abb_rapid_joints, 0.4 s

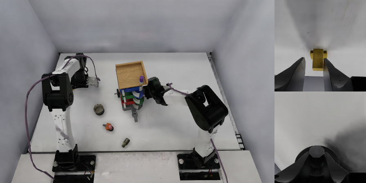R joints 33 110 57 7 16 105, 415 -54 37, 71 13 -70, -68 -14 -72, 16. L joints 0 133 106 -62 -15 88, 447 388 25, 1 26 -96, -100 -4 -3, 23. Camera -109 9 852, 53 -2 -85, -2 -100 1
T_ROB_R: MoveAbsJ [32.8,110.2,57.3,6.5,15.7,105.4], vmax, fine, tool0;
T_ROB_R: g_MoveTo 16.1;
T_ROB_L: MoveAbsJ [-0.2,133.5,106.1,-62.0,-15.4,88.0], vmax, fine, tool0;
T_ROB_L: g_MoveTo 22.9;

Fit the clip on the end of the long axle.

T_ROB_R: g_MoveTo 0.0;
T_ROB_L: MoveAbsJ [-1.1,133.4,107.4,-63.3,-14.5,87.4], vmax, fine, tool0;
T_ROB_L: g_MoveTo 16.3;
